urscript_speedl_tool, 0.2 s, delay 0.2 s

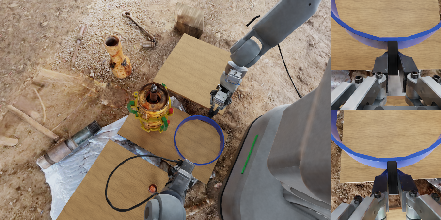R 201 774 282, -27 83 -49, -87 1 49, 12. L 82 776 69, 28 83 48, 87 -1 -49, 12. Camera 917, 0 93 37, 100 0 0

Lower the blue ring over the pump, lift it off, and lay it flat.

speedl(in_tool([0.144, 0.002, -0.215, -0.09, 0.01, -0.05]), a=5) # right
rq_move(255) # right
speedl(in_tool([0.148, -0.001, -0.216, 0.08, -0.02, 0.03]), a=5) # left
rq_move(255) # left
